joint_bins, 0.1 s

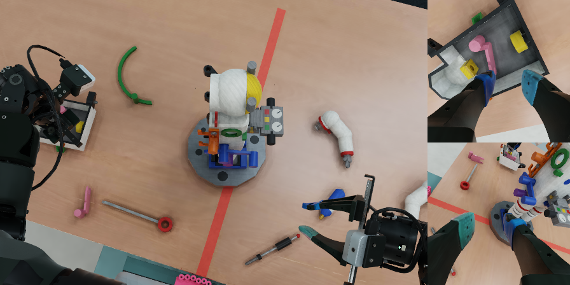R joints 15 63 -45 78 -21 31 69, 208 -144 203, 3 95 -31, 90 11 43, 27. L joints -16 -32 -4 68 -19 -42 77, 279 328 86, 11 4 -99, -47 -88 -9, 25. Camera 60 -38 912, 30 9 -95, 28 -96 0

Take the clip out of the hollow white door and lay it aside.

128 128 128 128 128 128 128 76 109 124 146 98 124 131 124 62
